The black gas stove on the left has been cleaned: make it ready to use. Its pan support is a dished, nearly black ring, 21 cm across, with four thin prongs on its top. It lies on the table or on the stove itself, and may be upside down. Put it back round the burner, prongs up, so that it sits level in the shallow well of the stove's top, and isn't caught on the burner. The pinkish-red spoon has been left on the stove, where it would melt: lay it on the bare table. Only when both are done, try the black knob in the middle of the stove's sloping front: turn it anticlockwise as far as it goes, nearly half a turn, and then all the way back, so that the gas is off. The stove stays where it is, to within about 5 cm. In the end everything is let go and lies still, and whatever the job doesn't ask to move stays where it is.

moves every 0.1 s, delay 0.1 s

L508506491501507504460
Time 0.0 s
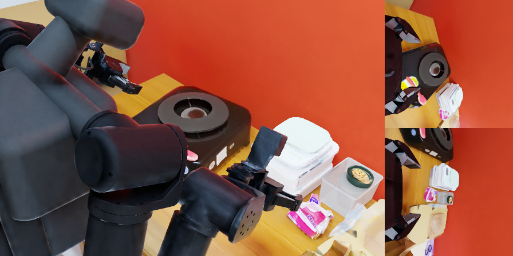C538 R545682432554557562575500434107e470678347 L460681537576556534539503408107e368675466

L515511483501514507460
L519515478501518509460
L519515478501518509460
L520514478501519509467
L520514478501519509479
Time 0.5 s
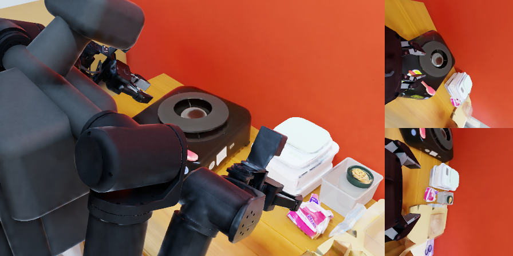C538 R545682432554557562575500434107e470678347 L467687529574565516515508401048e365670478

L520514479502518509493
L520513478502518509500
L520513478501518509500
L519513479501518509500
L519514480502518509500
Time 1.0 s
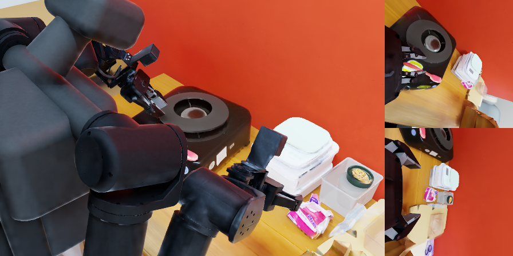C538 R545682432554557562575500434107e470678347 L477694518565576495482509402034e369663498

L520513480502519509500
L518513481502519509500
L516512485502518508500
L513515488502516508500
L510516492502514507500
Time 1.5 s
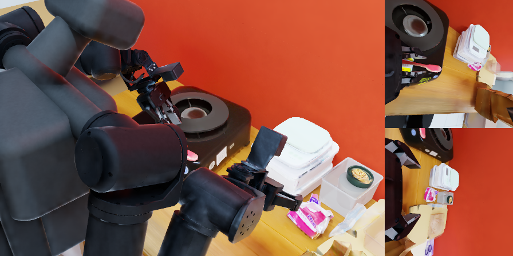C538 R545682432554557562575500434107e470678347 L485701508548585479451506413034e380656513

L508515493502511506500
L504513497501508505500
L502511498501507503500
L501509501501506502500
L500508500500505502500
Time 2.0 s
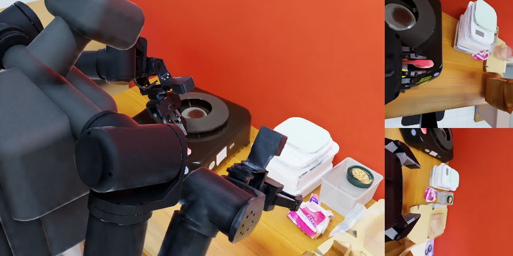C538 R545682432554557562575500434107e470678347 L487708506537589473437503423034e388653518

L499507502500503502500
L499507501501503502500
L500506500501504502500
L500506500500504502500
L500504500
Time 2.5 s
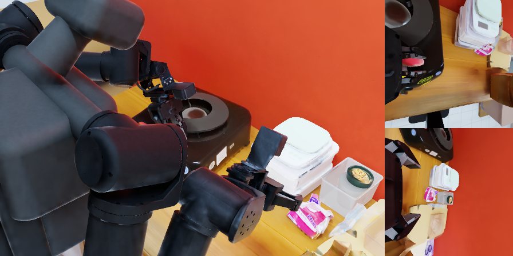C538 R545682432554557562575500434107e470678347 L487711506532591472432501427034e389652519

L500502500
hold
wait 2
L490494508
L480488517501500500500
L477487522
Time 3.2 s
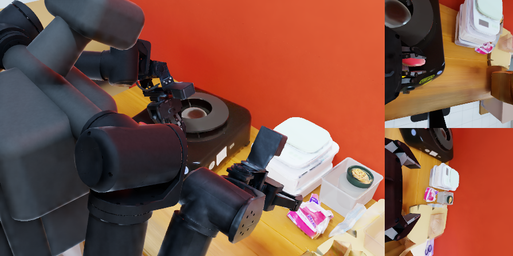C538 R545682432554557562575500434107e470678347 L485710508531591471431501428034e388651520

L477492522501499499500
L475495525
L477498523502499500500
L479502523502498500500
L481505521
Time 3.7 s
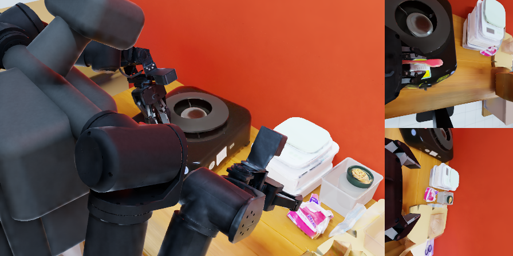C538 R545682432554557562575500434107e470678347 L474707518532591473431503428034e376642521

L481506522501499500500
L489503513
L490503510
L491503510
L490504512501499500500
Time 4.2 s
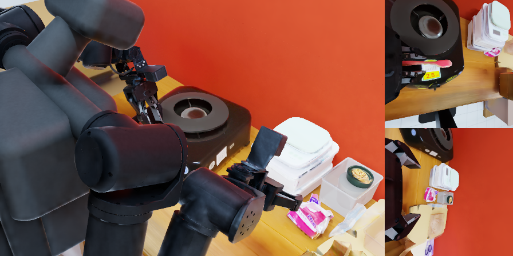C538 R545682432554557562575500434107e470678347 L468709525533591474431504427034e371637521

L492503509
L494502507
L495501507
L495501506
L495501506
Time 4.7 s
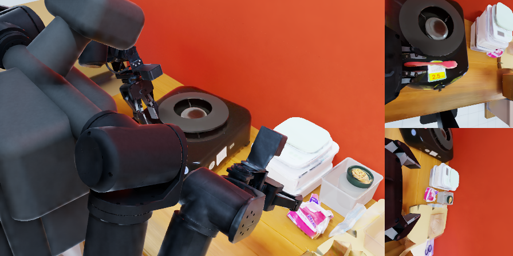C538 R545682432554557562575500434107e470678347 L465710529534591475432505427034e369635521

L495502506
L496501505
L497501503
hold
hold
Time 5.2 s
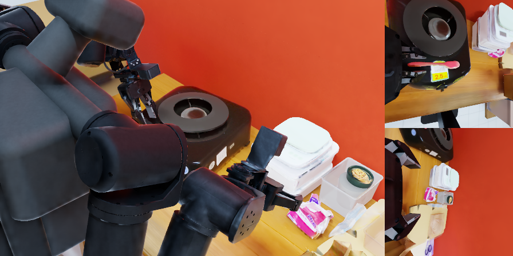C538 R545682432554557562575500434107e470678347 L464710531533591475432505427034e368634521

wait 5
L500502500
L500505500
L500506500
L501507499500501499500
L501507499
L500507499
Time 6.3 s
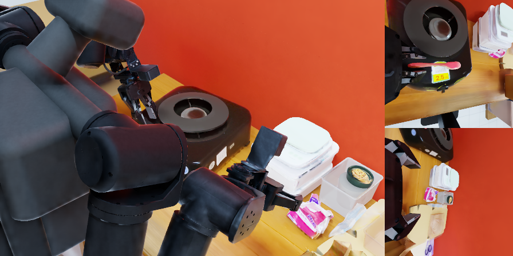C538 R545682432554557562575500434107e470678347 L464712532534591475432506427034e368635521

L500507498
L500507498
L500507498
L500507498
L500507498
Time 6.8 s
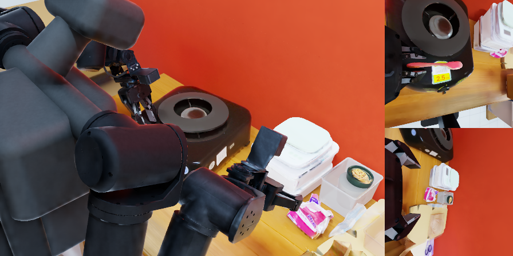C538 R545682432554557562575500434107e470678347 L463715532534591475432506427034e368636520

L500507498
L500507498
L500508498
L500507498
L500500500
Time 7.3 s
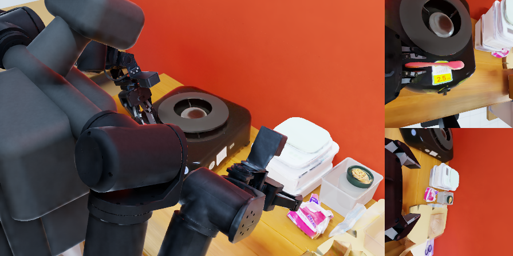C538 R545682432554557562575500434107e470678347 L463717532534591475432506427034e369638520

hold
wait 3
L500500500
L500500500500500500466
L500500500500500500466
L501500501501500499477
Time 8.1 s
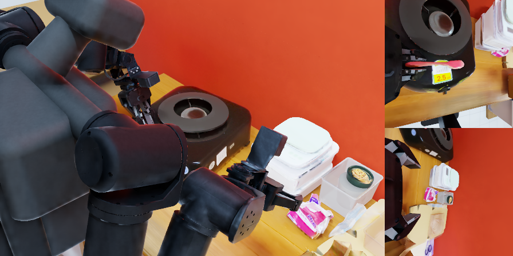C538 R545682432554557562575500434107e470678347 L463717531534591474431505428020e369638520

L501499501501500499485
L501498499500500499485
L500498499500500500485
hold
hold
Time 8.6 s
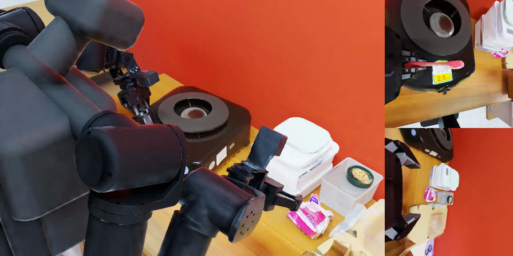C538 R545682432554557562575500434107e470678347 L463717532534591475432506427016e368637520

hold
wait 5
L503480495
L506460489
L514467480
L518486472501502499490
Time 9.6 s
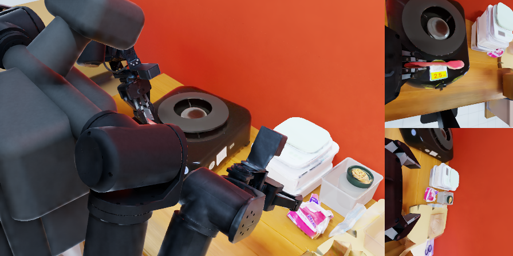C538 R545682432554557562575500434107e470678347 L464708529534591475432505427016e368635521

L520497464
L514498477
L514499477
L516501473
L520501462499502499490
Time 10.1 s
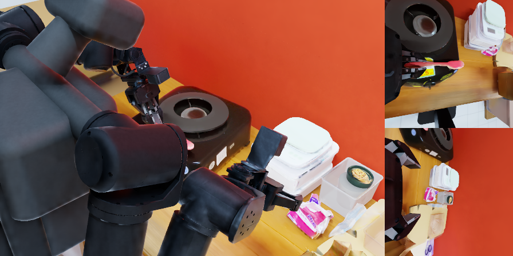C538 R545682432554557562575500434107e470678347 L472706517534591476431506428016e373641520

L513500476
L513500477
L516501473499501500490
L520501462498503499490
L513500477
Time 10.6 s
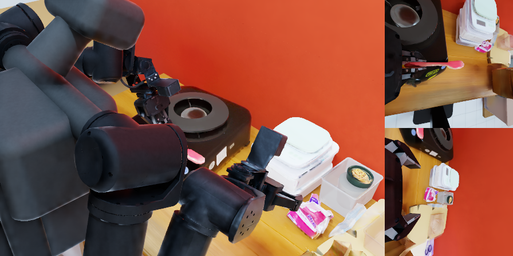C538 R545682432554557562575500434107e470678347 L479706504534591475430506429016e381649518

L512500477
L515501473
L520500462499502500490
L513500476
L513500476
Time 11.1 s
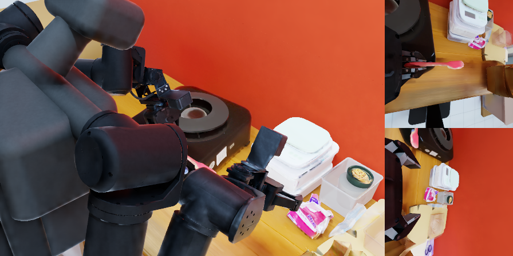C538 R545682432554557562575500434107e470678347 L487707491533591474429506430016e391656516

L515501473
L520500463499502500490
L513500477
L513501478
L515502475501501500490
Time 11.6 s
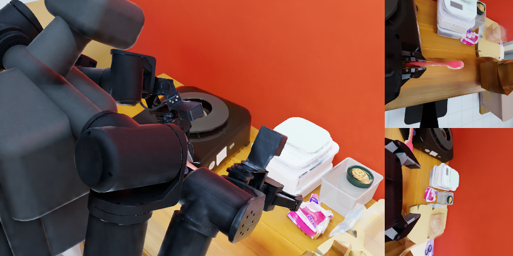C538 R545682432554557562575500434107e470678347 L493707479533591473428506431016e403661513

L519501464
L512501478
L513501478
L516503474500501500490
L519503464
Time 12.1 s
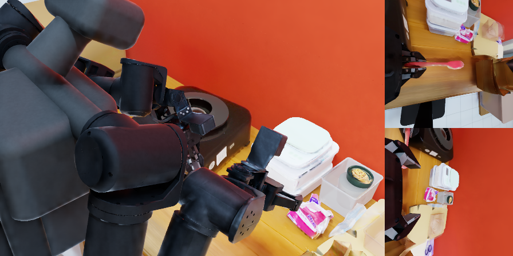C538 R545682432554557562575500434107e470678347 L501708467533591474427506432016e414664508

L512503479
L508514485
L508527487500501500490
L505530483e498516478
L501532490e492515480
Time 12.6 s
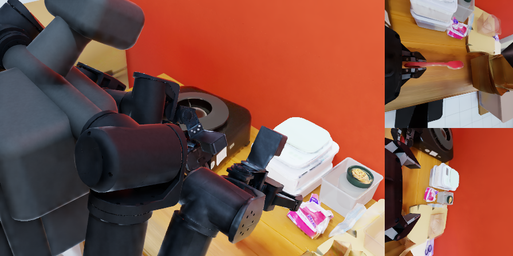C538 R545682432554557562575500434107e470678347 L507714458533590473426507434016e421668501

L498537493
L498539499
L498525499
L498521498
L501521498
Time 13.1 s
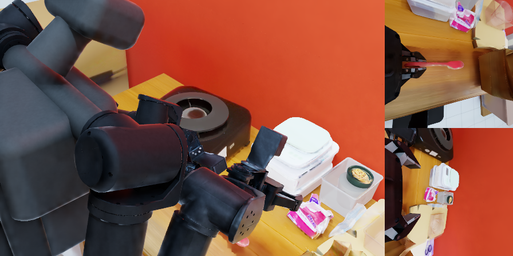C538 R545682432554557562575500434107e470678347 L507728456532591473425507434016e416673495

L498523498
L499518498
L499514498
L500512498
L499510498
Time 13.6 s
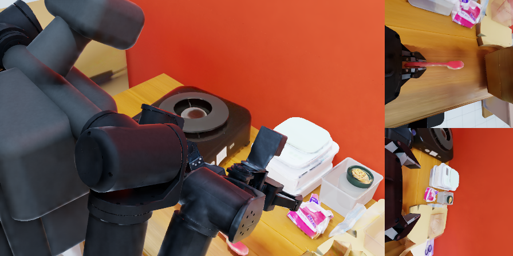C538 R545682432554557562575500434107e470678347 L507737456532591473425507434016e415674493

L499506498
L500505498
L501506498
L500507498
L499507498
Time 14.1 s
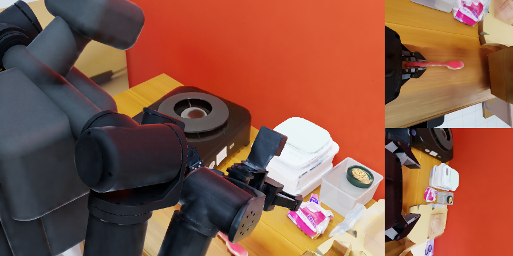C538 R545682432554557562575500434107e470678347 L507740456532591473425507434016e414675492

L500506498
L500503498
L500501498
L500500498
L500501498
L500500498
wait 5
L500500500500500500525
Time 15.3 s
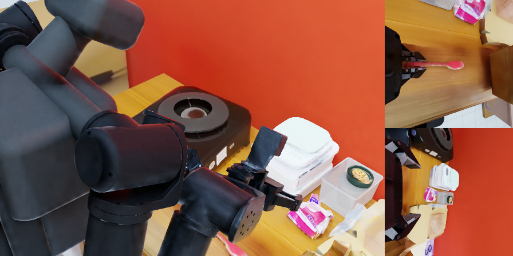C538 R545682432554557562575500434107e470678347 L507742456532591472425506434016e414675491

L500500500500500500525
L500500500500500500521
L500500500500500500506
hold
hold
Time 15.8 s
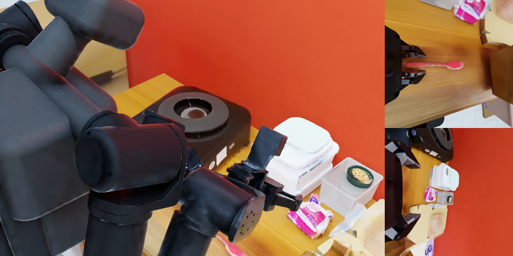C538 R545682432554557562575500434107e470678347 L507742456532591472425506434039e414675491

hold
L500480500500499500540
L500459501500499499540
L504443503501497497531
L503441505501494496512
L501441509501493495500
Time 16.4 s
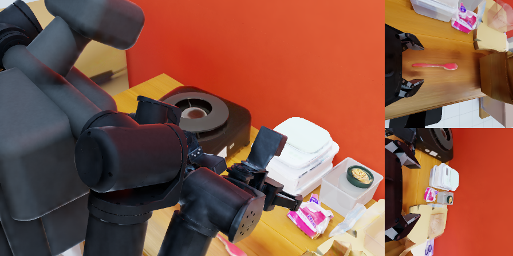C538 R545682432554557562575500434107e470678347 L507726456534590474429507430080e416673494

L499443515501492495500
L496459526501492495500
L494474531501493496500
L490484536501493497500
L492492520500496499500
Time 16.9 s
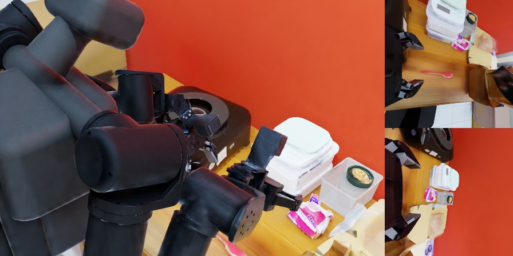C538 R545682432554557562575500434107e470678347 L505705467544588480439512422081e415671499

L492496523500496499500
L490499530500495498500
L487499538501493498500
L490500525501495499500
L491501525500496499500e479504494
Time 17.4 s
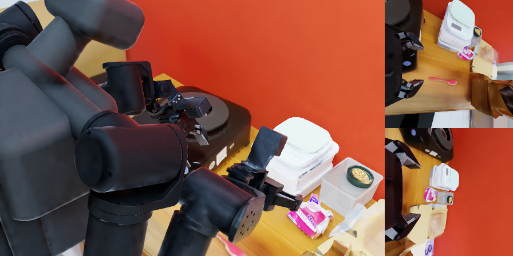C538 R545682432554557562575500434107e470678347 L500703480548586485447515417081e404671501

L490502530500496498500e474505492
L486507538500494499500
L490505526500496499500
L490504527501496499500
L489503531500496499500
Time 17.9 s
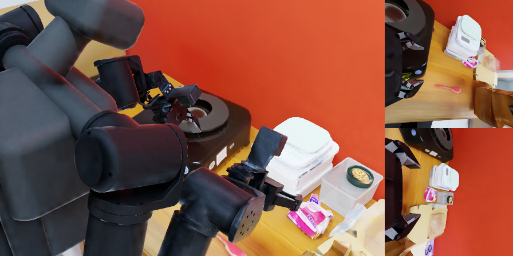C538 R545682432554557562575500434107e470678347 L496703493552584488453517413081e394671499

L486504539501494499500
L490503528501495499500
L490504526500496499500
L489503531500496499500
L486504538501494499500
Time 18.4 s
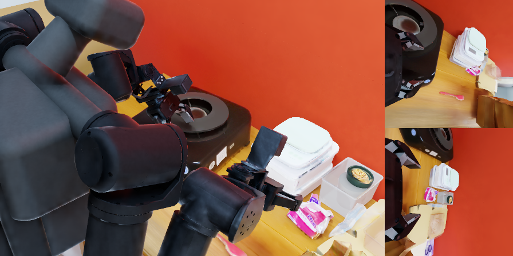C538 R545682432554557562575500434107e470678347 L492704507555583491459518411081e386671498

L490503527501496499500e490500495
L491503522500497500500
L493502519500497500500
L494502519500497499500
L494502515
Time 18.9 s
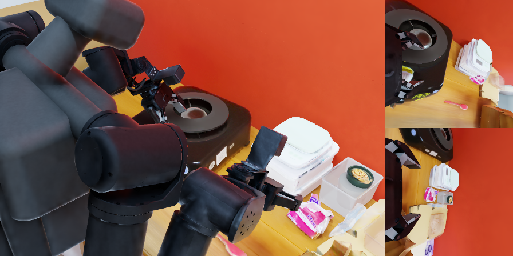C538 R545682432554557562575500434107e470678347 L488705519557582495465519408081e382670496

L494502513500498500500
L496501511
L497501509501499500500
L497501508
L497502507
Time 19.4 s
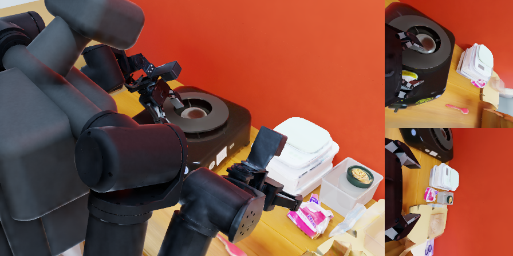C538 R545682432554557562575500434107e470678347 L486705524558581497468520407081e380670496

L497502507500499500500
L497501507
L498501505
L499501502
hold
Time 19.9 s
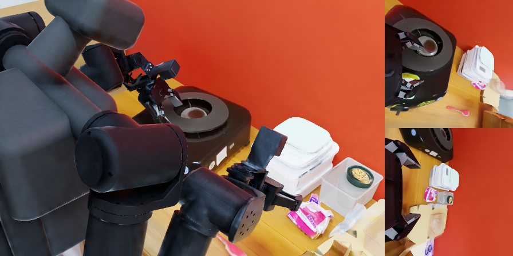C538 R545682432554557562575500434107e470678347 L485705527559581498469520407081e380670496

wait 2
L504509501
L509516501
L509513499
L508509499
L508509500
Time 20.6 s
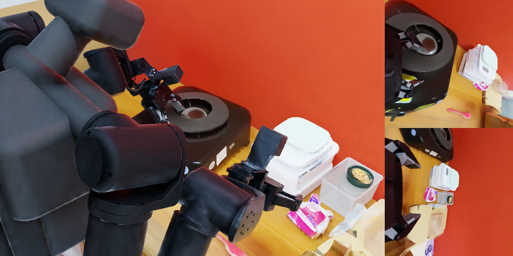C538 R545682432554557562575500434107e470678347 L487710527558581497469520407081e382671495

L506507499
L506506499
L506506500
L506506499
L504503499
